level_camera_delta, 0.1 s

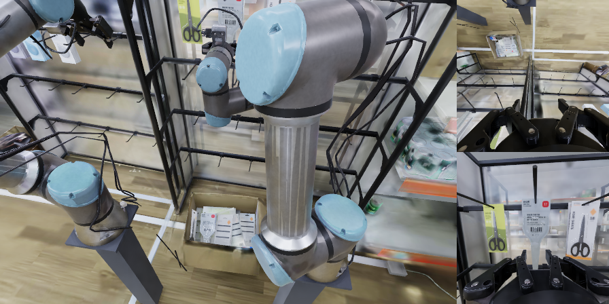R -5 343 883, 13 12 98, 99 0 -13, 49. L -403 308 786, 6 88 47, -99 -1 14, 87. Camera 1453, 0 70 71, 100 0 0

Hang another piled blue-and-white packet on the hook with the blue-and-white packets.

R486522401496500500499
